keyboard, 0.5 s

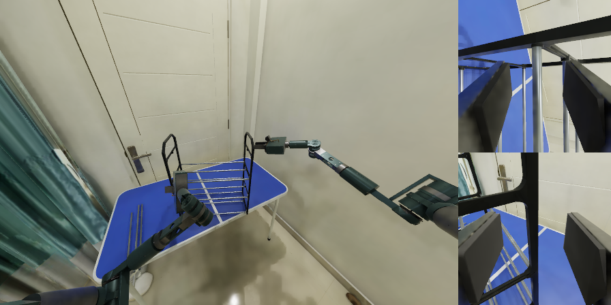R 160 317 678, -87 23 43, 45 3 89, 39. L -253 431 472, -48 44 76, -4 -87 49, 33. Base. Camera 730, 0 47 88, 100 0 0

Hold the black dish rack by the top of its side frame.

R> a8 f5 w4 k1 L> x1
